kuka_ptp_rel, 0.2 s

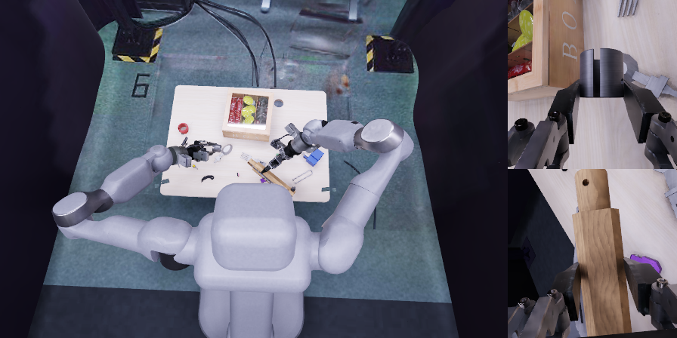R joints 43 60 -120 89 112 -24 -42, 361 -37 103, -34 63 -70, 61 -42 -67, 40. L joints 11 -17 52 -104 -3 -10 19, 461 198 97, 44 -61 -66, -78 10 -62, 36. Camera -40 0 1374, 30 1 -95, 4 -100 0

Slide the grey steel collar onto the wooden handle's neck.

R: PTP_REL {A1 0.27, A2 1.44, A3 -1.30, A4 -0.88, A5 0.22, A6 0.75, A7 -1.46}
R: GRIP(0.0)
L: PTP_REL {A1 0.94, A2 -0.98, A3 0.61, A4 -0.82, A5 4.16, A6 -1.69, A7 -3.11}
L: GRIP(0.0)
